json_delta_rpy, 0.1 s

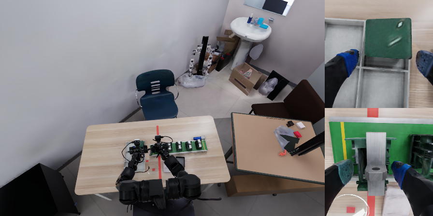R 370 1 74, 32 1 -95, 4 -100 0, 50. L 405 165 62, 71 2 -71, 3 -100 0, 76. Camera -148 -29 1396, 57 -1 -82, -7 -100 -3

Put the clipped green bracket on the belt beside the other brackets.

{"right": {"position": {"x": -1.0, "y": -0.1, "z": -1.2}, "grip": 0.10}}
